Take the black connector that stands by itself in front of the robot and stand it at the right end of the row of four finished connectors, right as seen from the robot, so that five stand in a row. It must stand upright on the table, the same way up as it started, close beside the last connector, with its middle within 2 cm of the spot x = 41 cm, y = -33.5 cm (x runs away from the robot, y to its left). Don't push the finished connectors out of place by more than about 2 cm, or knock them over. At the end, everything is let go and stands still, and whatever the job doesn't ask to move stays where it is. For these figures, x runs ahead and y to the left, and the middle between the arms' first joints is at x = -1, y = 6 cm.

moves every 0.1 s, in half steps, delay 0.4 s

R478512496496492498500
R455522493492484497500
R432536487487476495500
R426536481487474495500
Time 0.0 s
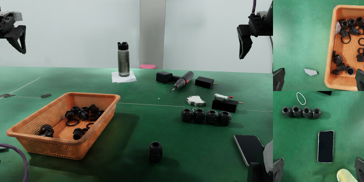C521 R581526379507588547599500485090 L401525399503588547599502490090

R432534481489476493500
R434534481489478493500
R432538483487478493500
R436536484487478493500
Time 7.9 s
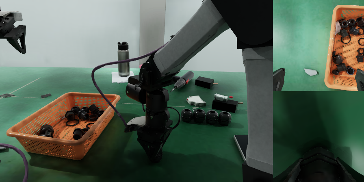C521 R512595368500600499551501586040 L401525399503588547599502490090

R509420513
R509440509
R510468499
R508478497
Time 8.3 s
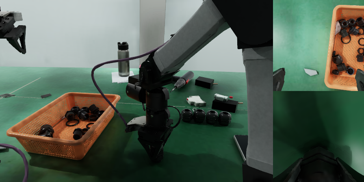C521 R513593367501600498550501587040 L401525399503588547599502490090

R504478502
R503478506
R501480508
R499482508
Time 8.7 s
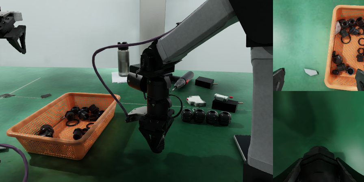C521 R514587368501600498549501587040 L401525399503588547599502490090

R496490504
hold
hold
hold
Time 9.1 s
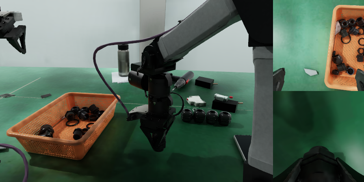C521 R514585368500600499550501587040 L401525399503588547599502490090

hold
R524494514
R549486527
R572482537
R578478538
R578480534500494500500
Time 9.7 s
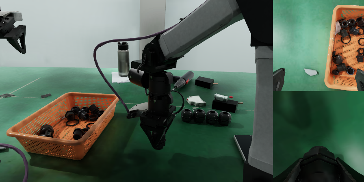C521 R515584369500600499550501587040 L401525399503588547599502490090

R557486522498492498500
R557490522498490498500
R561490524498490500500
R573490529498492500500
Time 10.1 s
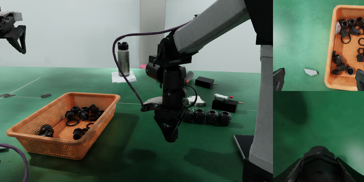C521 R527581376500600500554500584040 L401525399503588547599502490090

R561494524498494500500
R557496522498492500500
R559500524496490500500
R571502529496492498500
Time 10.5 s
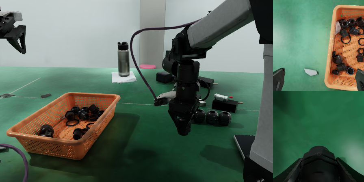C521 R538579381500600500553500585040 L401525399503588547599502490090

R559506524494494499500
R556510520492492499500
R561512522492490501500
R571512529494492501500
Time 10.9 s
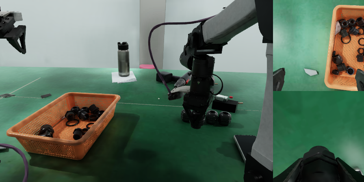C521 R549576387500600502553498585040 L401525399503588547599502490090

R559512522494494501500
R555514523494492501500
R557516524492492501500
R570518531492494501500
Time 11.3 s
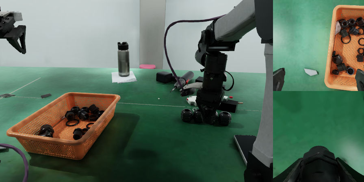C521 R560576392500600502553498585040 L401525399503588547599502490090

R559518522492496503500
R554520521492494503500
R555524523492492503500
R566526532492494503500
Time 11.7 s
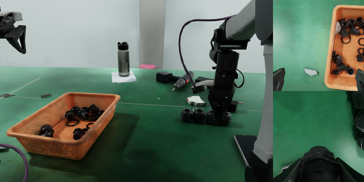C521 R569576397501600502552498585040 L401525399503588547599502490090

R553528523492496503500
R550536521492496503500
R547544523492494503500
R552550533492494503500
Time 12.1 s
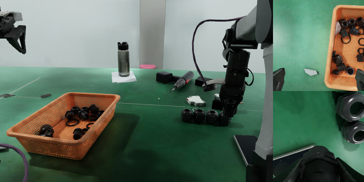C521 R581577403501600502552498586040 L401525399503588547599502490090

R545548526492496503500
R529554513492496503500
R513556505492496503500
R504560504494498503500
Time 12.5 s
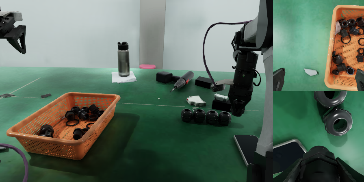C521 R590580409501600502551498586040 L401525399503588547599502490090

R505560508
R503556506
R500554502
R500552498494498503500
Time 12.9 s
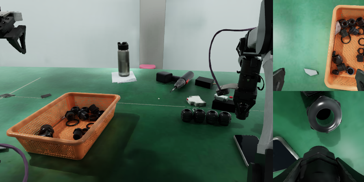C521 R595585411501600500551499586040 L401525399503588547599502490090

R500552496494498505500
R499552494494498505500
R499552492492500505500
R499548490492500505500
